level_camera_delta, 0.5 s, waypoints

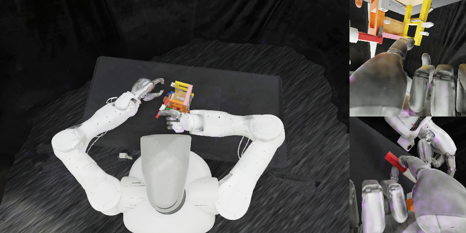R -85 1066 348, -98 6 18, -6 -100 1, 9, tips -39 -86 194, -39 -102 194, -24 -78 98, -3 -82 92, 18 -87 80. L -77 1058 491, 74 60 31, 4 -50 87, 31, tips -46 73 197, -45 112 197, -25 75 101, -5 78 96, 15 80 86. Camera 1288, -1 96 30, 100 1 0

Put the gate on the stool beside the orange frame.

R498508500500500500491t500500500r500500500 L500500500500500500502t500501500i500499500l500500500
